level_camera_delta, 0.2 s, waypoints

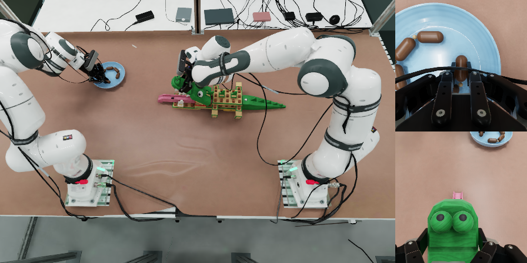R -103 927 692, -55 84 5, 7 -1 100, 75. L -574 1063 835, 49 87 -8, -15 0 -99, 20. Camera 1087, -2 91 42, 100 2 0

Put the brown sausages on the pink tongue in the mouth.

R499504499499500500459 L499500501500500500481
